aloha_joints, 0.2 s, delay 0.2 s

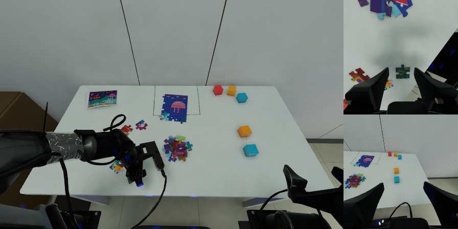R joints -4 -3 -28 -5 63 -2, 106 -334 251, 84 -15 -51, -10 -99 13, 100. L joints -43 94 -41 0 39 22, 180 134 44, -1 -2 -100, -92 -40 2, 63. Camera 9 0 617, 60 1 -80, 0 -100 -1
[-0.746, 1.643, -0.709, 0.004, 0.685, 0.388, 0.63, -0.073, -0.045, -0.485, -0.093, 1.104, -0.042, 1.00]

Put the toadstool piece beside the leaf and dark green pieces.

[-0.821, 1.805, -0.999, 0.007, 0.822, 0.339, 0.63, -0.073, -0.045, -0.485, -0.093, 1.104, -0.042, 1.00]
